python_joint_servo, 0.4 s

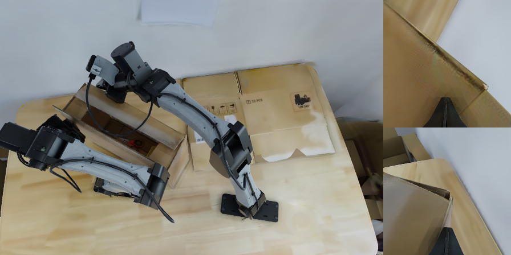R joints 57 118 116 -31 -25 -17, 253 298 286, 5 87 -49, 100 -4 3, 0. L joints 81 47 68 -85 37 -67, 121 352 277, 65 26 -71, 41 67 62, 0. Camera -99 -40 970, 36 6 -93, 16 -99 0
right.servo_j([0.997, 2.063, 2.029, -0.543, -0.443, -0.304])
right.gripper.move(0.000)
left.servo_j([1.419, 0.814, 1.189, -1.481, 0.650, -1.178])
left.gripper.move(0.000)

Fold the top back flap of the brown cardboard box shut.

right.servo_j([0.990, 2.070, 2.052, -0.560, -0.465, -0.316])
left.servo_j([1.412, 0.820, 1.183, -1.463, 0.651, -1.186])
